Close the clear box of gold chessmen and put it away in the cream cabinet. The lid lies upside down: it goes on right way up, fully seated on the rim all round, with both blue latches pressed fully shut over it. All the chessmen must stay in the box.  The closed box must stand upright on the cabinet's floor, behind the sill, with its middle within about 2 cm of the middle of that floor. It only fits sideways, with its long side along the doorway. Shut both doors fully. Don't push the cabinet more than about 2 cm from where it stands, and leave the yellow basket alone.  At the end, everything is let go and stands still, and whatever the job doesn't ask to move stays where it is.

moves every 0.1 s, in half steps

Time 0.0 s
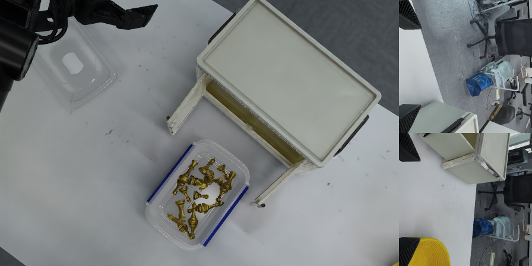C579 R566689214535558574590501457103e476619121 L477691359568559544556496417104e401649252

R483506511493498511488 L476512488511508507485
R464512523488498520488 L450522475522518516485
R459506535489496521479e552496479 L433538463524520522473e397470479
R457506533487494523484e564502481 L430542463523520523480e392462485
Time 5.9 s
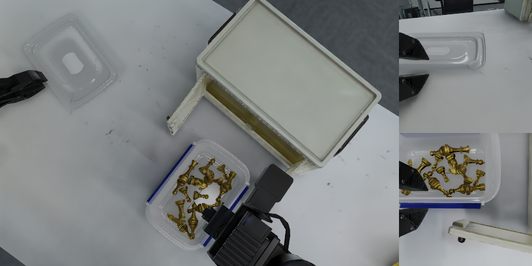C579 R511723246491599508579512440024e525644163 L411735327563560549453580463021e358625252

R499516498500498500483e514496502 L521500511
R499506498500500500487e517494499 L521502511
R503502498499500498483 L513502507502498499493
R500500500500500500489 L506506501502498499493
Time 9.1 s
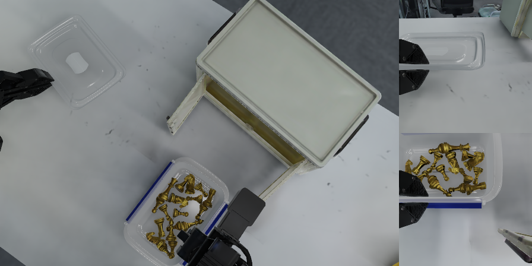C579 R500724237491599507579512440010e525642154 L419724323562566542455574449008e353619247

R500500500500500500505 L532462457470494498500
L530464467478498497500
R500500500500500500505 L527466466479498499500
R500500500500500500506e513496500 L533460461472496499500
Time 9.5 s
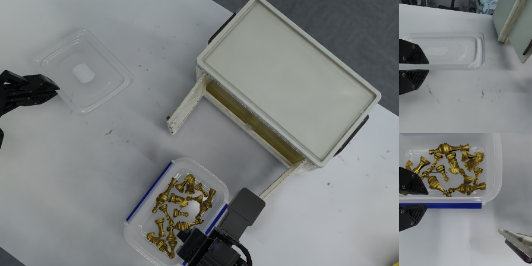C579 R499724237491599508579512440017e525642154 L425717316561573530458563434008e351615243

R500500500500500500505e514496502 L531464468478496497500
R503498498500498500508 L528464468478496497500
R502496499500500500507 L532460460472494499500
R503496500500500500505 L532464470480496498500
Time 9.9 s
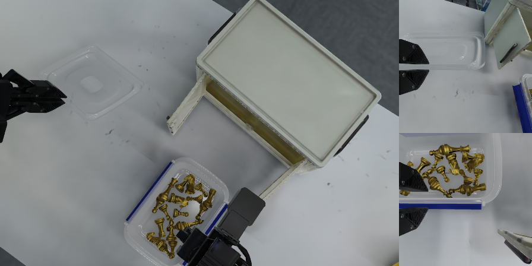C579 R499724237490599508579512440025e527641155 L431709309561577519461550422008e350613240

R502484499500500500507 L531464468479496496500
R503474498499500498506 L533460461470494498500
R502478499500500500505 L531464471479496499500
R504482499502500503508e525488493 L529464469479496499500
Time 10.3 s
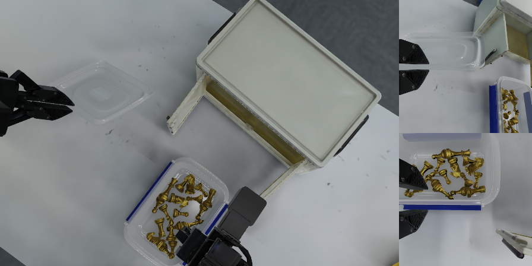C579 R499719237490599508579513440032e528641154 L437702302561579507465535413008e350612239

R508482497504500505507e531482491 L532458460470496498500
R508488497504498502505 L528462471479498496500
R505492496507500509508 L522464473478494497500
R506494498512500519507 L519460462467492500500
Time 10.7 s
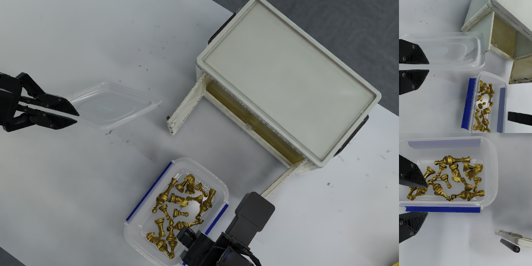C579 R500717237483598514578522442040e532638151 L442695294562578493469516406008e350612238

R515496493512500519512 L518460468466492499500
R517498492514500517509 L514468479467490500500
R515500490514502517513 L509474483466490501500
R519502488512502519509 L512472483466490501500
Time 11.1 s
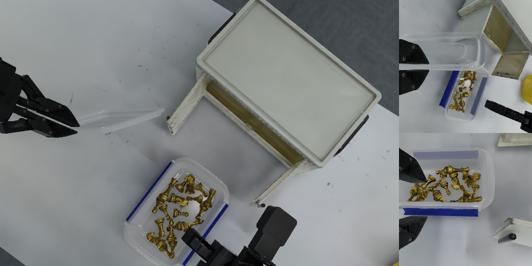C579 R501715237469592525574540445053e537632145 L444689288562575477476489403008e351614240

R517500489513500520512 L509474485467490500500
R520500490512500519509 L508472484467490500500
R518500491512502519513 L505474484466490501500
R518502491514502517509 L506472482466490501500
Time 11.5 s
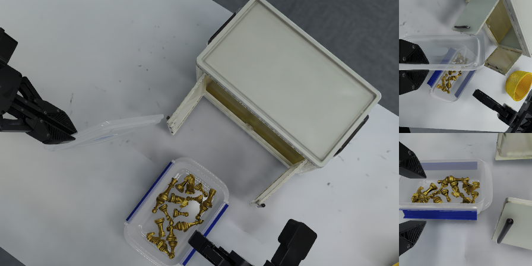C579 R503714237455582535566557451066e541627141 L445683283564567462484463408008e352617243

R517504489512500519513 L505474484467490503500
R515502490512500519509 L506476485467490500500
R519502495514502517508 L507478487467490500500
R518504494513502520500 L506482485466488501500
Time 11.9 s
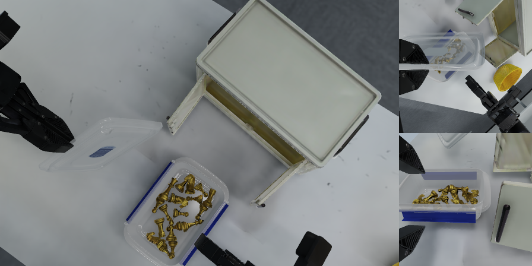C579 R505714236443570543556571458077e543625140 L445679278566557451492440420008e354620247

R515506493513502520500 L509484485466490501500
R516506495514500517500 L510488487464490503500
R515506496514500517500 L513490487464490503500
R516506498512502519500 L516492488466488501500
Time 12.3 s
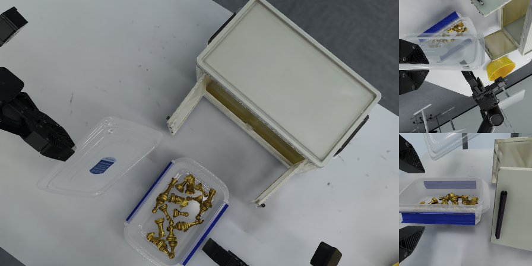C579 R507714235434556550545583467079e544625141 L447676274569544443499421438008e357624250

R513506497513502520500 L532500475464488500500
R513506497515500519500 L546506464464488500500
R513508497514500517500 L558520467467490500500
R513508500512502516500 L562530475470492501500
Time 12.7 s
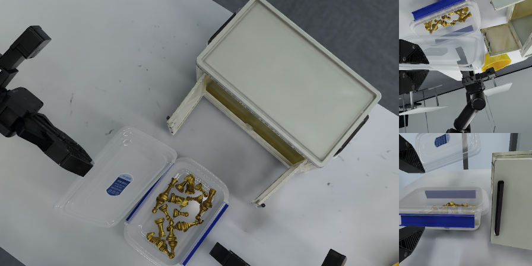C579 R508714235427540555532592476079e544627145 L455679268573531439505409460008e365632250

R510508500509502511500 L554526481476494498500
R510514500509500511500 L555528483476492498500
R513516500510500513500 L556532481474492500500
R513518500509500511500 L555528480476494498500
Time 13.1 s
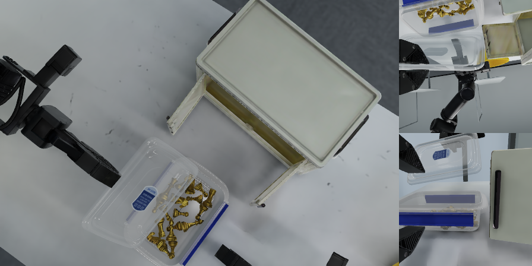C579 R510716234423529557523596482079e543631150 L466685263576520439507403477008e374639250

R510512500507500505500 L534516489486496498500
R508510501505500503500 L528514491489496499500e515508509
R507508499504500505500 L528516491487496500500e514508512
R507510499504500505500 L524518492488498501500
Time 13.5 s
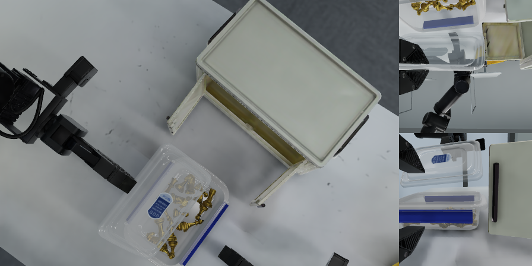C579 R510718234422523558518597486079e542633155 L471689261578515439507401486008e378641252

R508508501505500503500 L522512493490498500500
R506506501 L519508492493498501500
R506504501501500502500 L515508493494498499500
R506504498502500503500 L513506495494498499500e502500509
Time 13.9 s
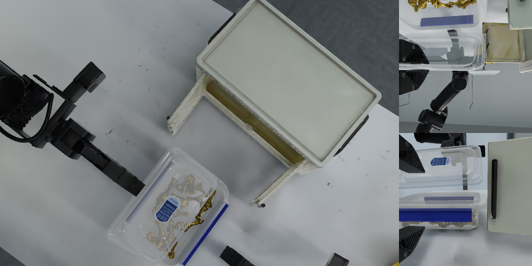C579 R511719234422520559515598487079e541635157 L475690260579512440508401491008e381643252

R507506499 L512508496494498499500e500500513
R506506501503500500500 L509510498496498501500
R506504501 L512508496496498501500
R504502499 L509502495
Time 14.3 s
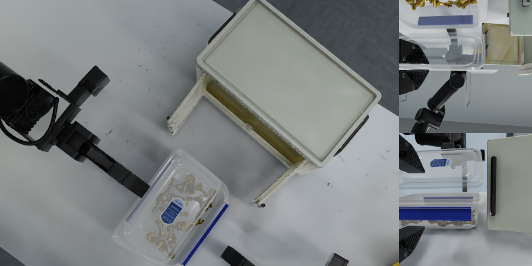C579 R511720234422518559514598488079e541636159 L476692260580510440508401494008e382643253

R504500499 L503500498e497498510
R504500499 Le497498510
R504500499 L499504498
R504500499
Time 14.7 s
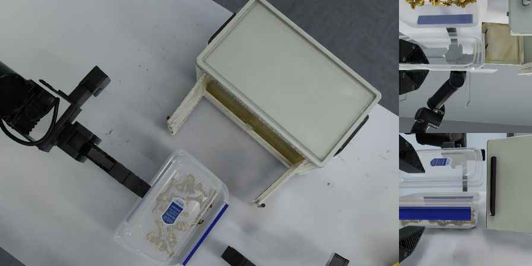C579 R511720234422518559515598489079e541635159 L477692259580510440508401494008e381643253

hold
hold
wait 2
L503516500
L503532500
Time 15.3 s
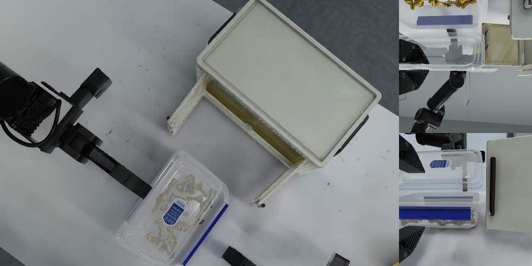C579 R512720234422518559515598489079e541635159 L477694259580509441508400494008e382643254

L494540505
L486538511
L481538515
L481542515e499496531
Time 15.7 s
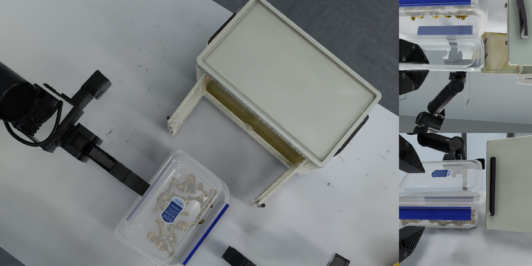C579 R512720234422518559515598489079e541635159 L475701261580508441507400495009e383643258

L480544513e503498530
L480544513
L483544511
L486544511
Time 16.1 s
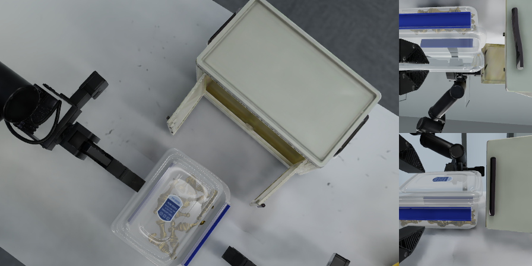C579 R512720234422518559515598489079e541635159 L472709263580509441507400495009e384643262

L487544510
L489544509
L492544506
L495544507
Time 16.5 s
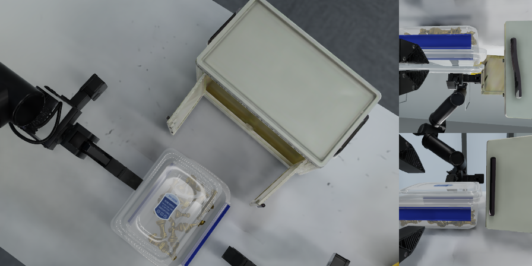C579 R512720234422518559515598489079e541636160 L470717264580509441507400495009e388644265

R478508517 L498526504500502500514
R458516530 L501510502
R451516535 L504502502501500502496
R460514526 L501502502501500502492
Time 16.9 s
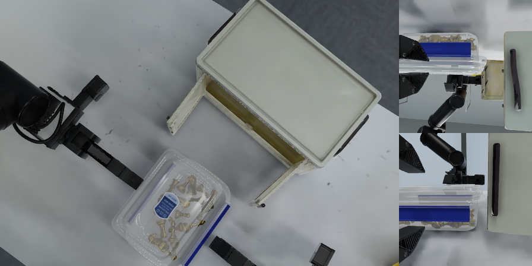C579 R505723239422518559515598489079e538638162 L470720265579510440508400495014e391645267

R478508514 L500498500500500500493
R483506511 L500500500500500500509
R481510512 L500500500500500500510
R478508514 L500500500500500500508
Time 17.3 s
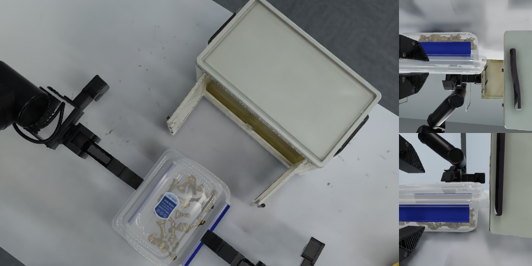C579 R501724242422518560514598489079e536639164 L470719265579509440508400495018e391645267

R486506511
R489504509 L497500502
R489502509 L494500505
R486500508 L491502507
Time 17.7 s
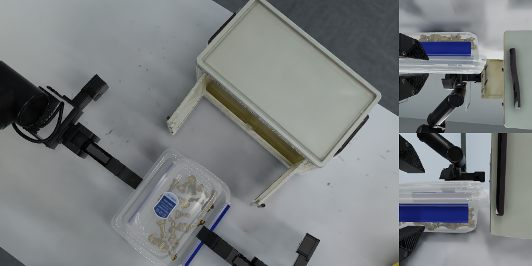C579 R499725243422519559515598489079e536640165 L469719265580509440508400495020e391645267

R485500510 L491502507
R485500510 L491502507
R489500506 L494502505
R494498502 L497502502
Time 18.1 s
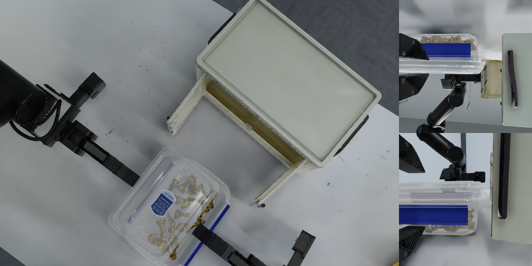C579 R498725245422519559515598489079e535641165 L468719266580509440508400495020e390645268

R497498502
hold
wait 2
R500500500 L503498495
L508496491
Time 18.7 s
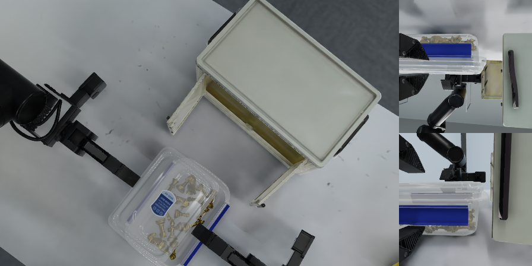C579 R497725245422519559515598489079e535641165 L468719266579510440508400494020e390645267

R502502499 L516494488500500500505
R503502498 L520496484500498500505
R503502498 L522496483499498498505
R503502498 L519496485
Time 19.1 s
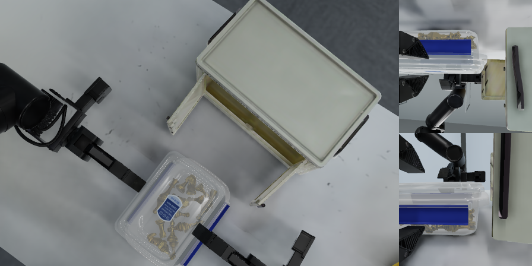C579 R498725245422518559514598489079e535641165 L472719263580510440508401494025e390645265

R503502498 L517496489
R503502498 L509496493
R503502498 L509498493
R503502498 L511498491
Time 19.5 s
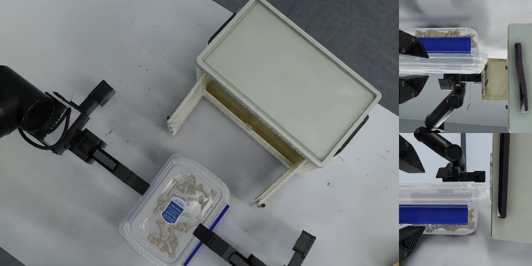C579 R498725245422518559514598489079e535641166 L474719261580510440508400494026e391646264

R503502498 L514496492
R503502498 L512496493
L508498494
L505498496
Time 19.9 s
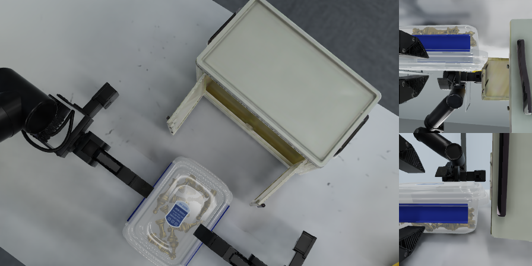C579 R498725244422518559515598489079e535641166 L475719260580510440508400495026e392646263

hold
hold
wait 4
R500502500501500502495 L486500511501500502511
R500502500501500502495 L469500522504500505511
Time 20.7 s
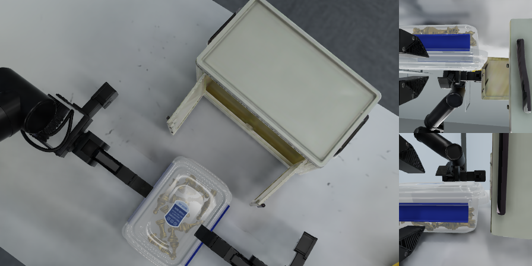C579 R499725244422518559514598489077e535641166 L474718261580510440509401494031e392646263

R498502501500500500494 L485528510507500509538
L508550491510500513533
R500500500 L515536486506500508522
R502502499 L517512489501500502508
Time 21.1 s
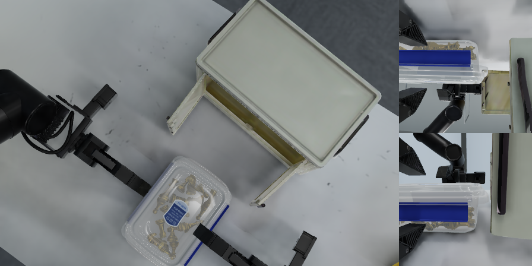C579 R499725244422518559514598489073e535641166 L475725261579518441515402490065e392646263

R502504499 L519504488
R500504500500498500495 L522502483
R500502500500498500495 L524500482
L514500489
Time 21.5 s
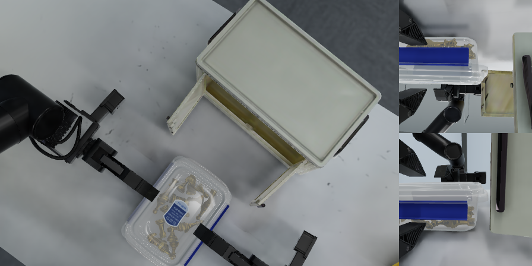C579 R499726244421518559515598489069e535641168 L479725258579518441515402490066e394647261

R503502495502500503474 L500502497498502497476
R507504492505500506475 L492504503495500494476
R506504495506500508474 L492502506495500494475
R501496502506500508485 L497498505495500494486
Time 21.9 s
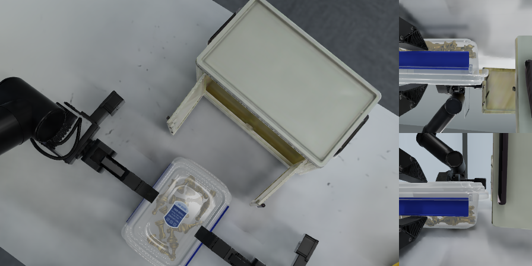C579 R500726243421512559510599493051e534642172 L478725258580513441511401493051e396647263

R502496503505500506485 L498498504496500495485
R503498500504500505485 L500498503496500495485
R506502498499500498490 L497500505500500500490
R509502495495500494490 L495500507504500505490
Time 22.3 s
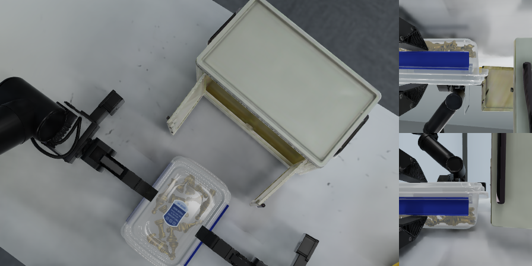C579 R500726243420511560509599494051e534642173 L478725258580511441510401494050e397647264

R511502494491500489490 L492500506509500511490
R511502491489500486490 L488504507511500514490
R511498491488500481490 L486504508515500519490e459490486
R511498491486500478490 L485504510518500524490e458488482
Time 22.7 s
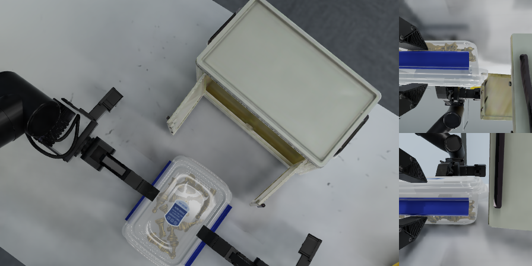C579 R501727242423526558520597485052e537639163 L478725259578525442521403486051e391646260

R508496491484500477490 L483500508518502524490
R508494491483500478490 L485502507518500524490
R507494492484500480490 L488504504518500524490
R503494495486500478486 L491502502517500522490
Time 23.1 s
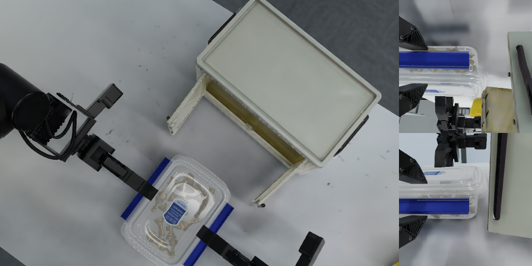C579 R502726241429545554536589473049e539635154 L475725260571546447537411473052e386645255

R502496496492500486487 L496500501510500513490
R502498496498498497488e491502492
R499502498498498501489e490506500
R497502500500500500490
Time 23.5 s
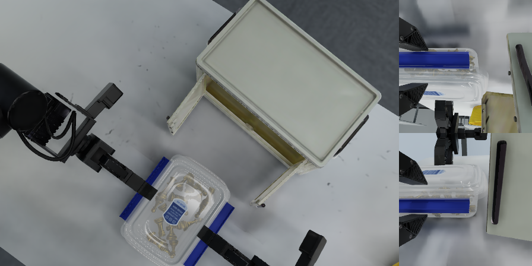C579 R503726241430548552539587471045e538635152 L475725261570549448540413471050e386645252

R496502498500500500491
R496502498500500500491
hold
hold
R492502503501500502520 L500500497499500498514
